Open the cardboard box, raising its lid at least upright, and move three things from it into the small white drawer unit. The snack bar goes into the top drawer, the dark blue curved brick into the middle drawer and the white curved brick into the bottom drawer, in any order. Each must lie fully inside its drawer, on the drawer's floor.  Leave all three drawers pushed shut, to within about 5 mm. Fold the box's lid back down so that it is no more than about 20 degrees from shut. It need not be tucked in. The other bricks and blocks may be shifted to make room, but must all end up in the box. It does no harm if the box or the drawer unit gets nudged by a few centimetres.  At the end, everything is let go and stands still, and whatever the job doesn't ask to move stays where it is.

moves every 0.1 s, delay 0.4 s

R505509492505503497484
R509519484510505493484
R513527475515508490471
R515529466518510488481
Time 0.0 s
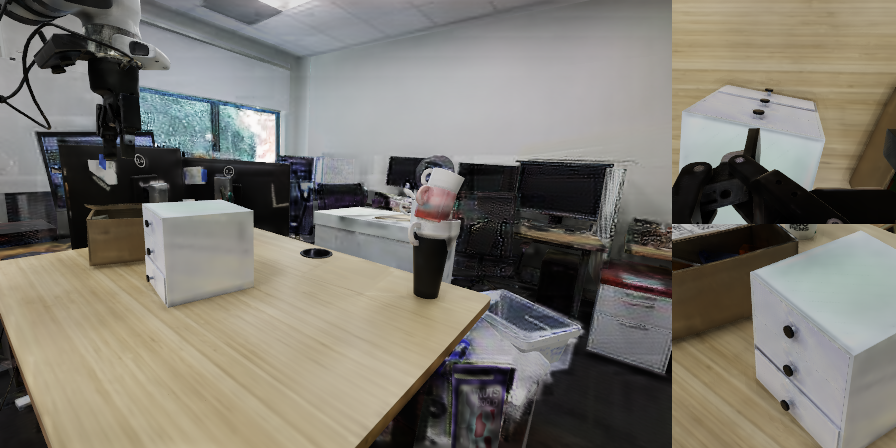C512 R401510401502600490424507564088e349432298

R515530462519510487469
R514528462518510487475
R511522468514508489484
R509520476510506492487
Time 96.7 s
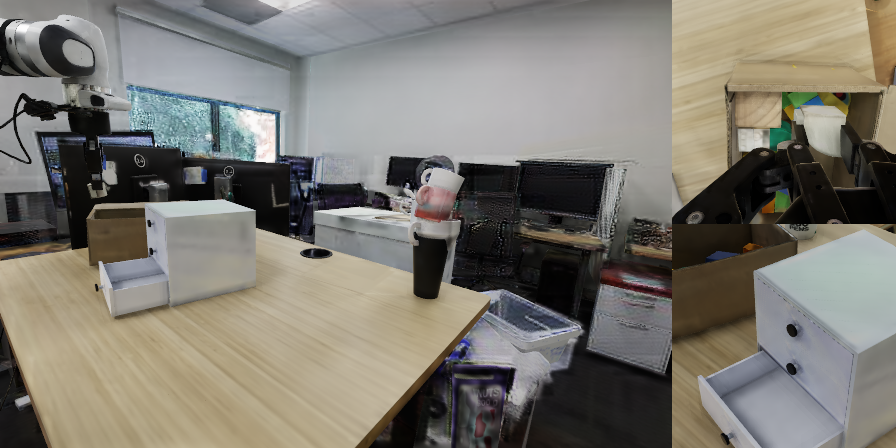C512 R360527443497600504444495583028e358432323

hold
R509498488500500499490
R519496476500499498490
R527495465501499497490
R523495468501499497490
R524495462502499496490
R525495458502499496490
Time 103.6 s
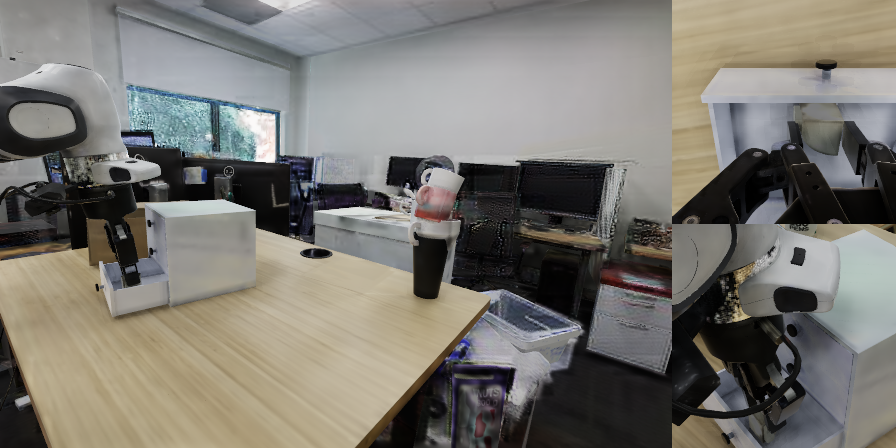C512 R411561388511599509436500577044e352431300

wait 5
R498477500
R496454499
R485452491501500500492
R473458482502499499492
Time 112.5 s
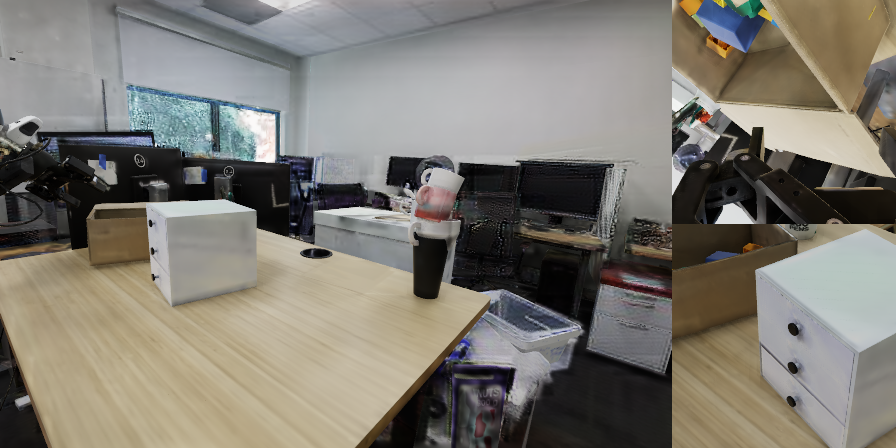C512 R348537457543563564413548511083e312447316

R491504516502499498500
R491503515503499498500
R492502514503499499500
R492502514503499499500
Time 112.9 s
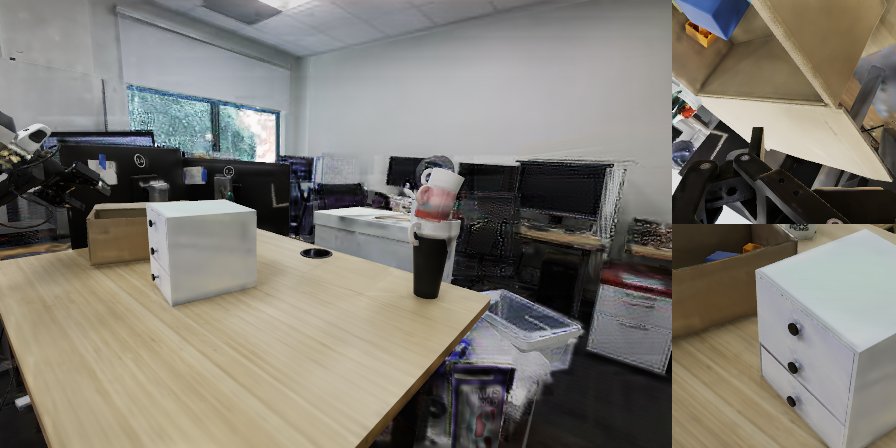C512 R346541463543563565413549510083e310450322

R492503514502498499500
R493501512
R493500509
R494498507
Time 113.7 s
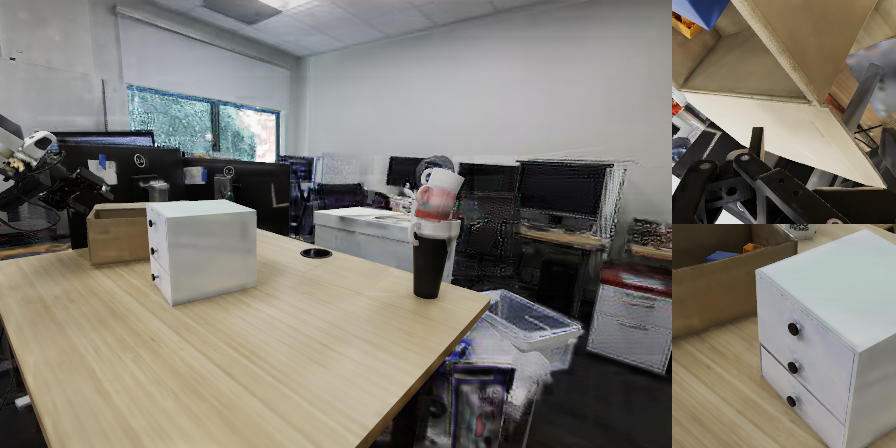C512 R345544467543562565414550509083e309452327

R497498503
R499499502
hold
hold
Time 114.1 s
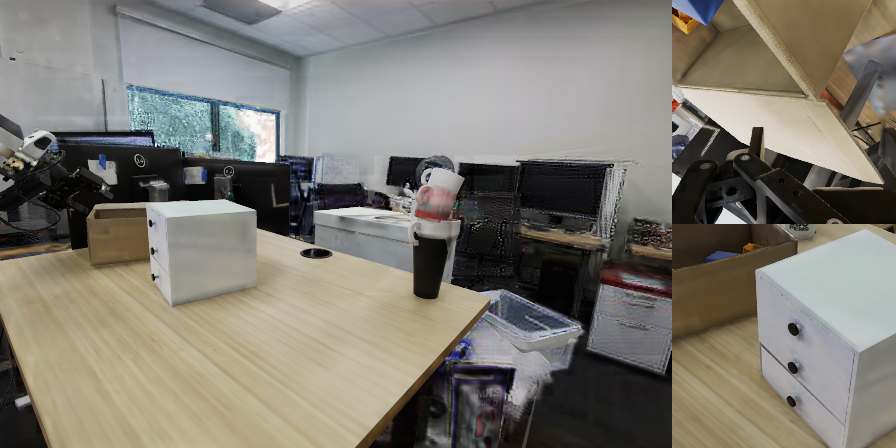C512 R344543468542562566414550508083e308453327

hold
hold
hold
R503505505
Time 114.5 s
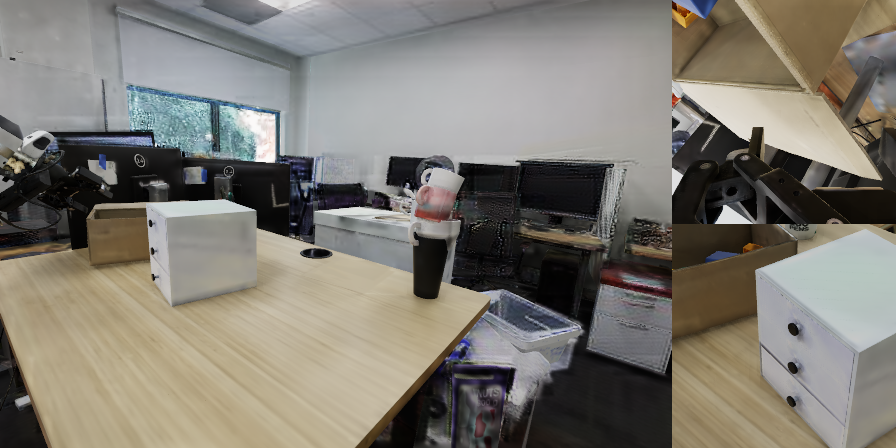C512 R343543468543561567414551508083e307454327

R507510510
R511514514
R513516517
R511502515500502500500
R508488511501503501500
R501475506500508507500
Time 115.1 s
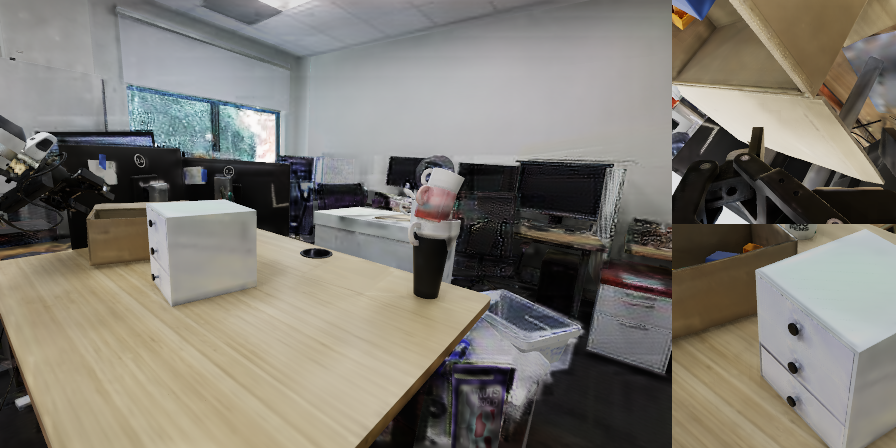C512 R344544470542561567414550509083e307454329

R496468501498512513500
R495467496496516518491
R492469491495518521491
R492474486494519522487
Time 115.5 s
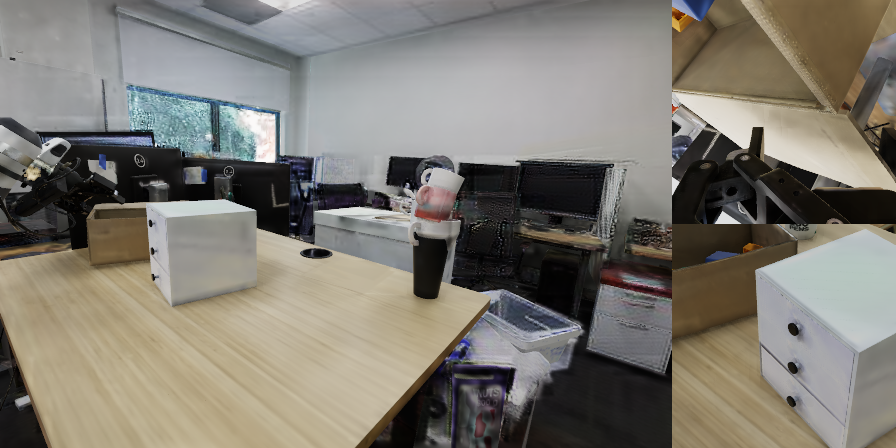C512 R348545474543561566413548512083e309455334

R491478483493519522495
R493479481494520521490
R495479479494520521495
R499477475495521520488
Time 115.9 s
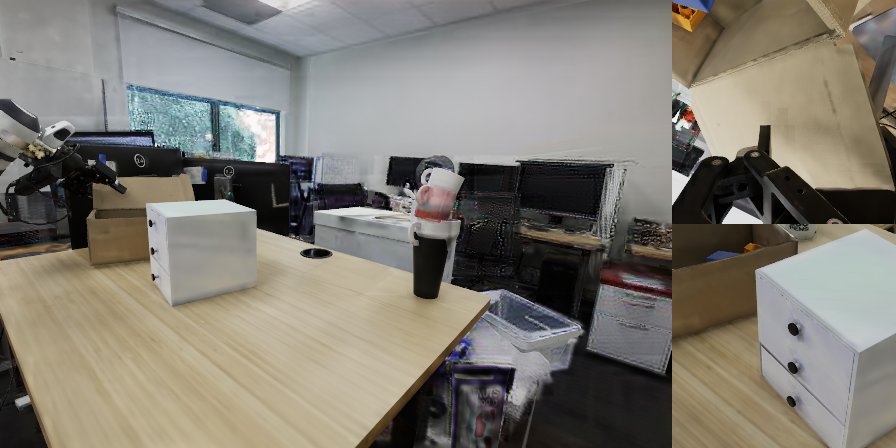C512 R349536476544566561411536526073e316449333

R504475472495521520493
R509476468495521520488
R512479465495521520494
R514486460495520521489
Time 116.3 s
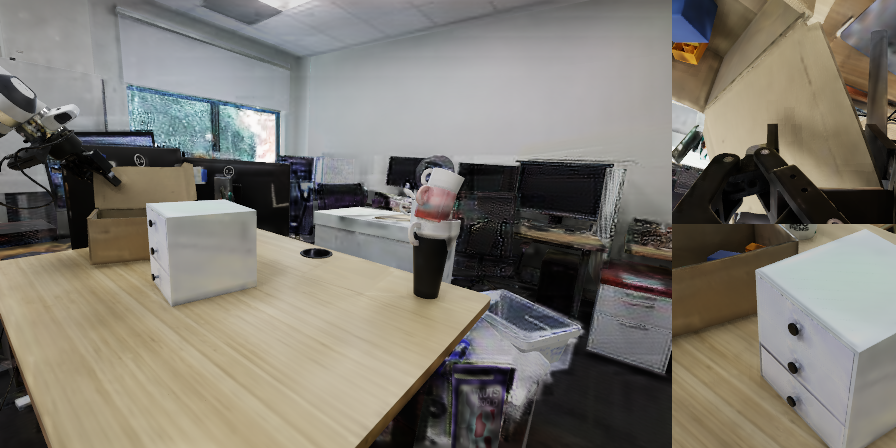C512 R348528473541576550413517546063e326442330

R516493457495520521493
R518504452496518522489
R522514447497517522494
R517519455497512515500
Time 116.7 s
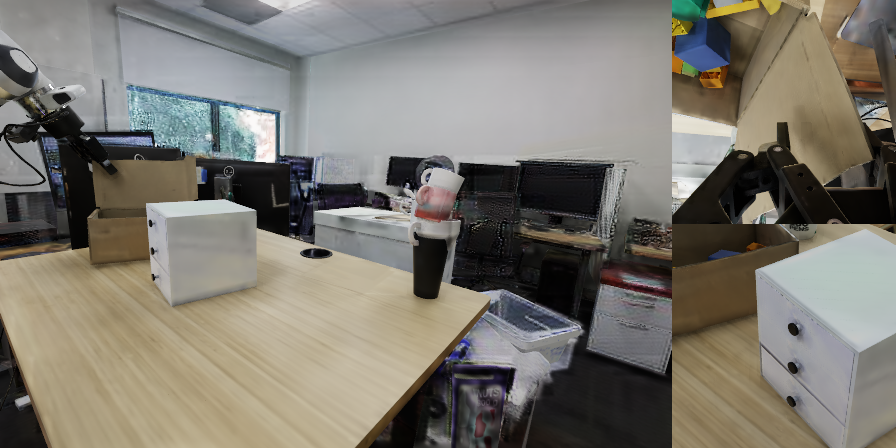C512 R352518468537583543423501564049e333438324

R519524455499508514500
R519529454502505515500
R517529459502503512500
R520536457503501513495
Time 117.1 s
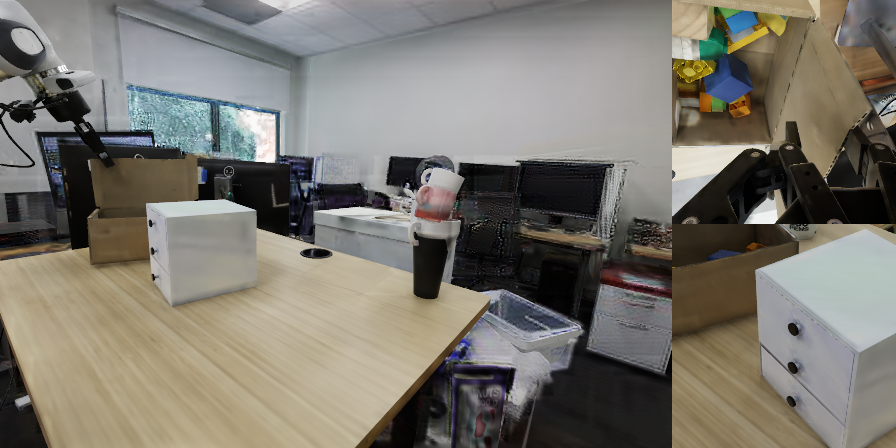C512 R357514460526588539436485576038e337435318

R518542456503500514495
R514541459502499512500
R513545461496498507500
R509545464492497503500
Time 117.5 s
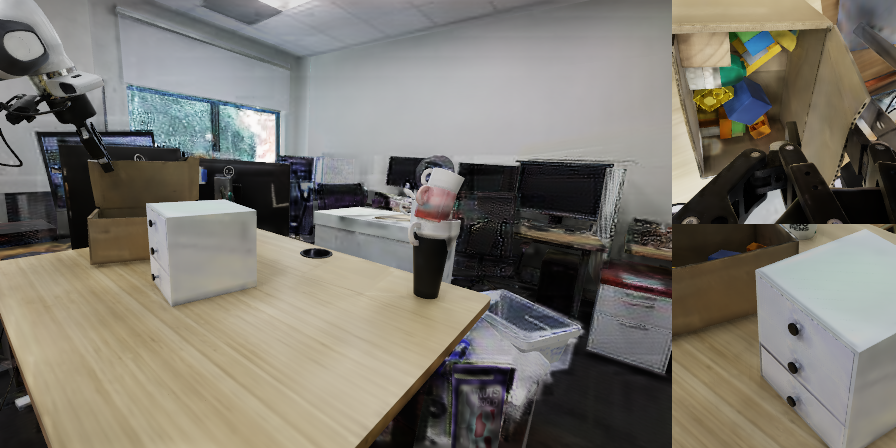C512 R362516452515589543446471579037e336434310

R505544467490496501500
R503540470490496501500
R501538473489496500507
R501536476489496500507
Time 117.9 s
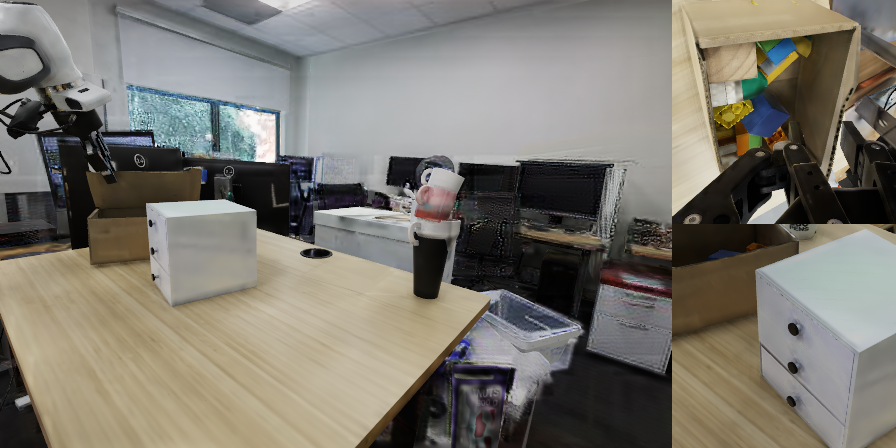C512 R368522445507588547451462579033e338434305

R500535477489496499505
R501535478488495498500
R501536478487496498500
R501536479487496498500
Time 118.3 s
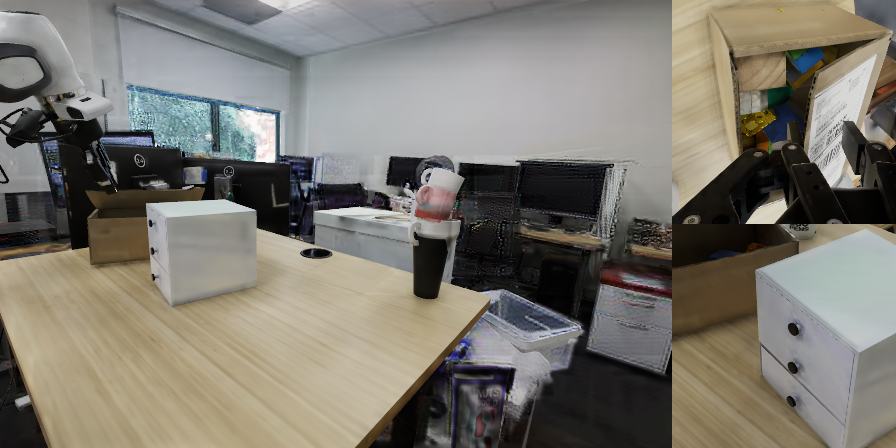C512 R370527441507590544452465580037e338434305

R501536479487497499500
R500532481488498500500
R499529482489498500500
R498526483490499500500
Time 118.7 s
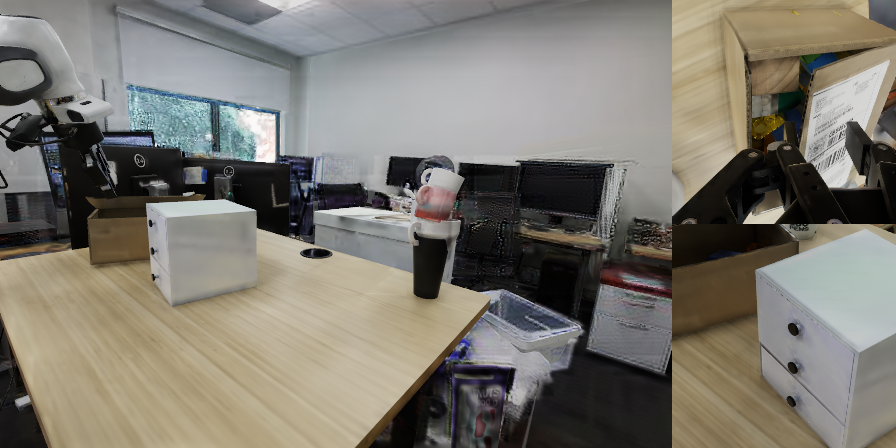C512 R370530440509591541449468580040e338434305

R498525484491499501500
R497524484491499501500
R498524484491498501500
R498520487493498501500
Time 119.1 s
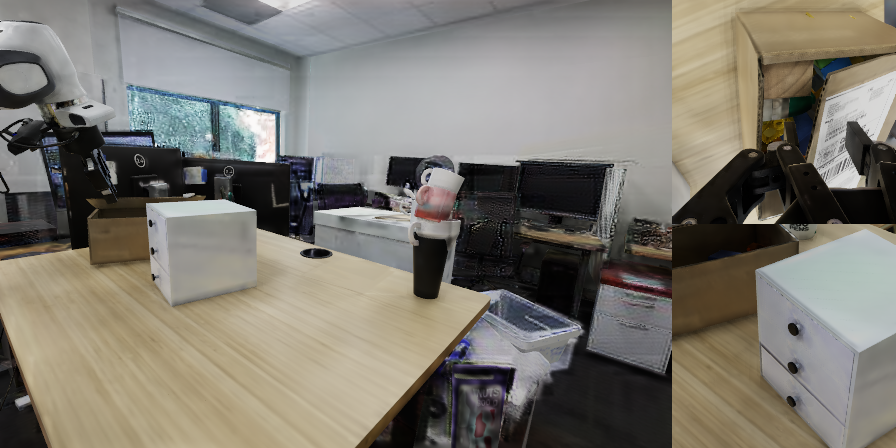C512 R371532439510592538448472581040e339433307

R499515491496499501500
R500508495
R500503497
hold
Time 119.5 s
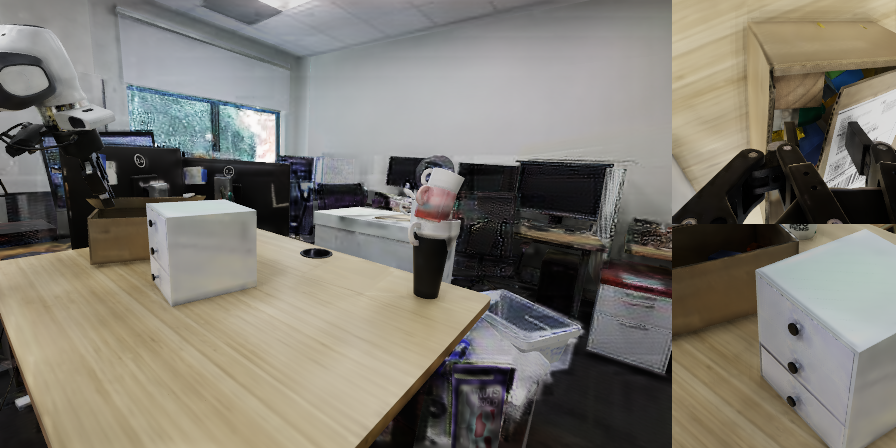C512 R371536436509594534448476582040e339433307

R500498500
R500498500
R500498500
R500498500
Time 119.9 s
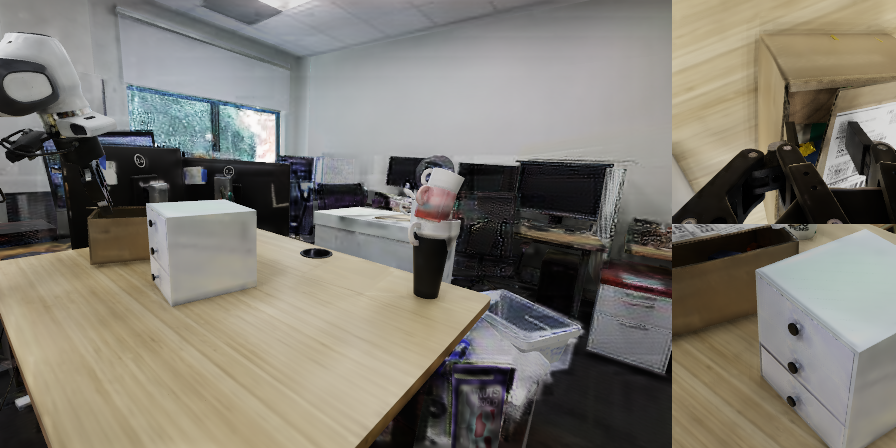C512 R371539435508595531448478582040e340433309

R500498500
R500498500
R500498500
R500498500
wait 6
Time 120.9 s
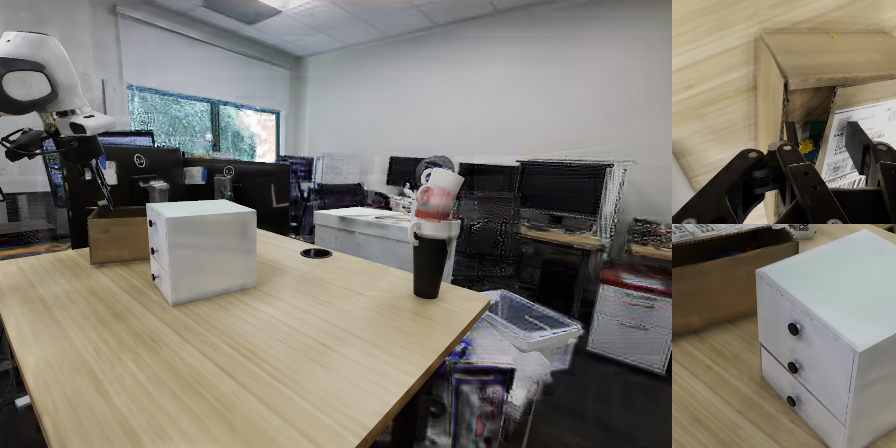C512 R371538435509595531448477582040e340433308

R495478493496499498524
R491455486492499497524
R486434480489498496540
R484420479488498495537
R488439484491499496529
R493463491494500497520
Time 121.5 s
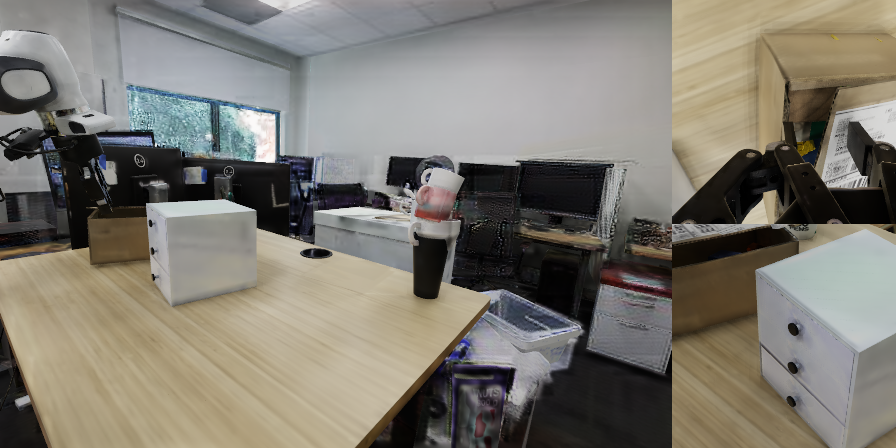C512 R370536433509595529447480582051e338434306

R498487496496501499512
R501499499497501501500
R501502501497501501500
R501502502497501501500
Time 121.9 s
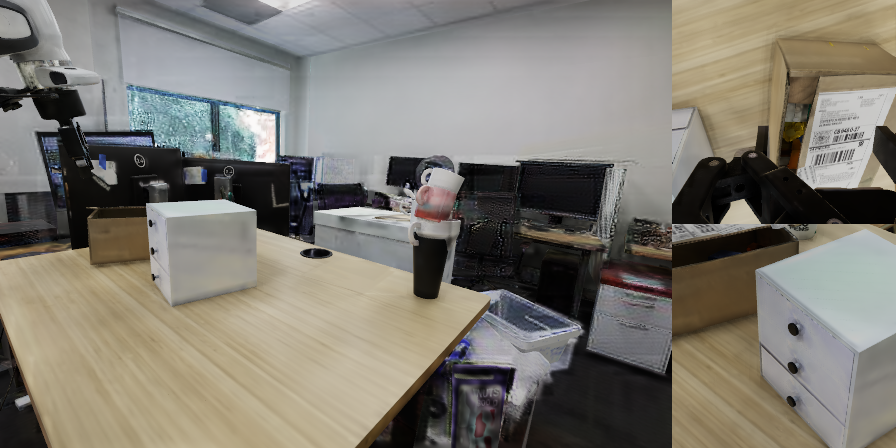C512 R366516428513597521444489582085e332436299

R500501503
R499500504
R499499504
R500499503
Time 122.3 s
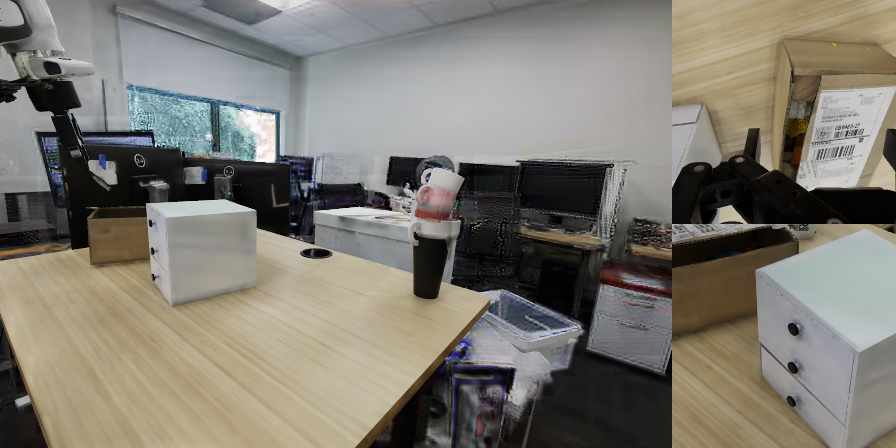C512 R366516427514597520444491582088e331436297

R500499502
hold
hold
hold
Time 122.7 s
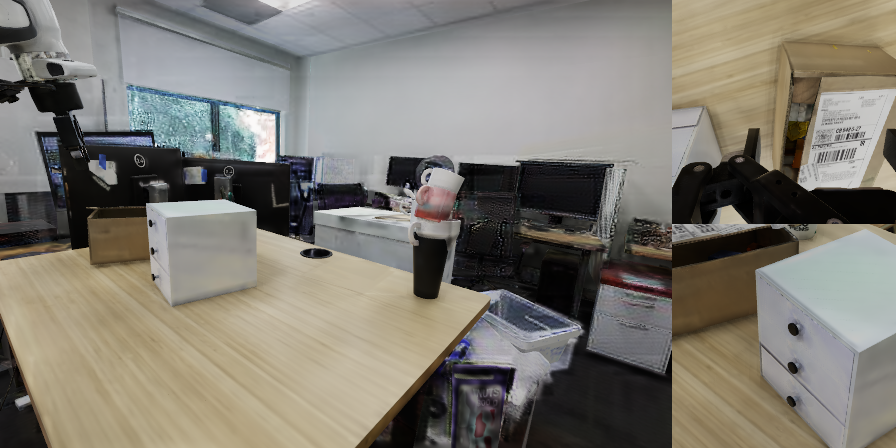C512 R366516428513598518445492583088e333435299

hold
hold
hold
R501499499
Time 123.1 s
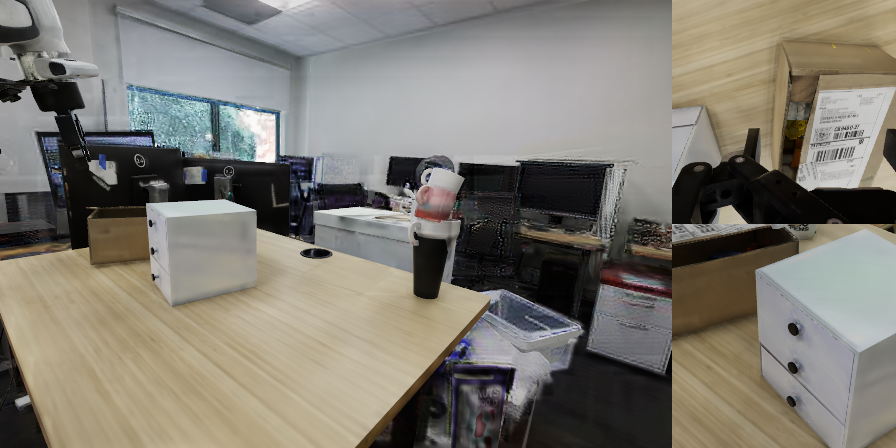C512 R366516428512598518445492583088e333435300

R501499499
hold
hold
hold
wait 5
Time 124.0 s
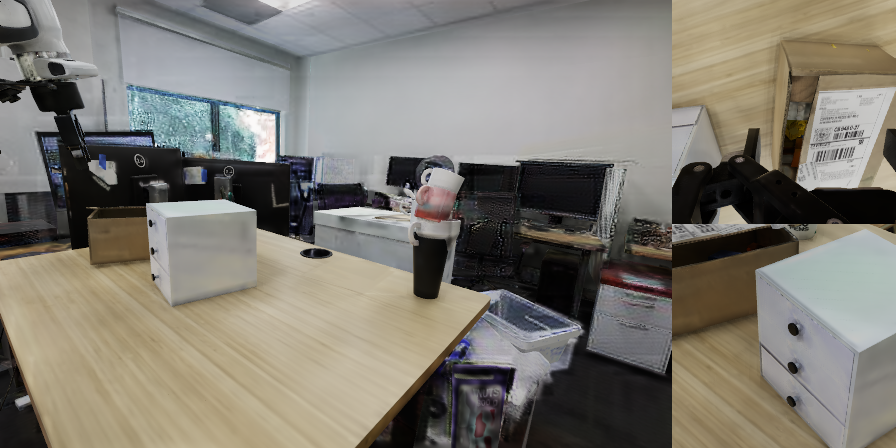C512 R366516428513597518445492583088e333435300

hold
hold
hold
hold
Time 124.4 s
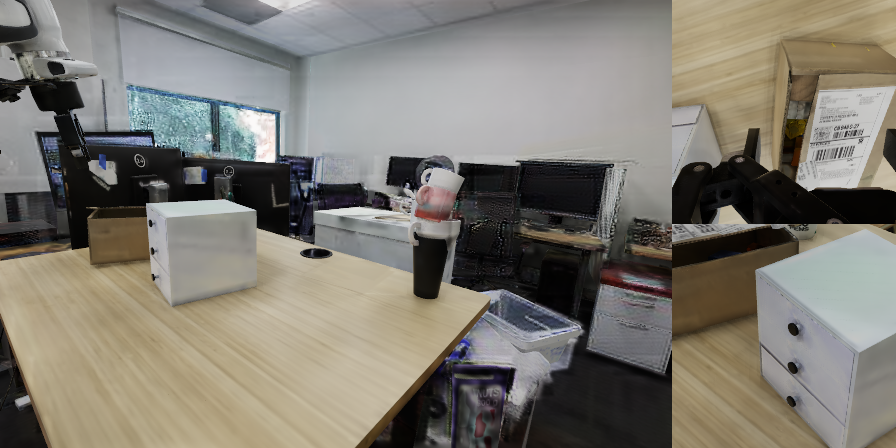C512 R366516428513597518445492583088e333436299

done
